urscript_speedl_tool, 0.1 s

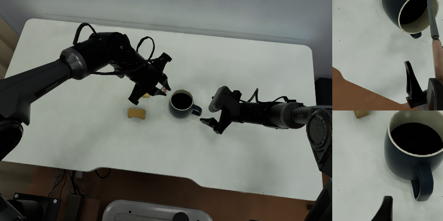R 140 739 261, -60 73 33, 49 1 87, 79. L -6 610 274, 49 87 -2, 61 -33 72, 11. Camera 848, 0 94 33, 100 0 0

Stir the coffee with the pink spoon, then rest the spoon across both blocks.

speedl(in_tool([0.007, 0.004, -0.066, -0.09, 0.03, 0.10]), a=5) # right
rq_move(50) # right
speedl(in_tool([0.031, -0.091, 0.013, -0.06, 0.31, 0.67]), a=5) # left
rq_move(255) # left
